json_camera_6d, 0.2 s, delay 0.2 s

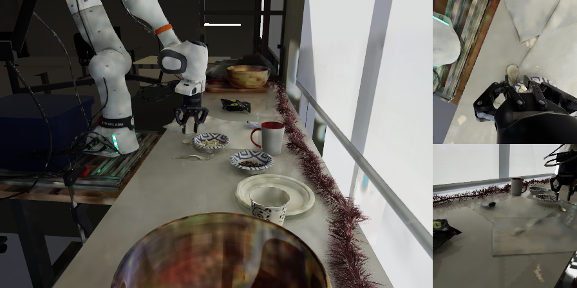R -108 -55 1263, -12 89 43, 92 -7 39, 45. Camera 477, 0 -93 -37
{"arm": {"position": [-0.108, -0.055, 1.263], "rotation": [-0.381, -0.442, 0.812, 0.917, -0.069, 0.393], "gripper": 0.045}}

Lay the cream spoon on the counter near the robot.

{"arm": {"position": [-0.117, -0.060, 1.274], "rotation": [-0.507, -0.444, 0.739, 0.853, -0.135, 0.504], "gripper": 0.045}}
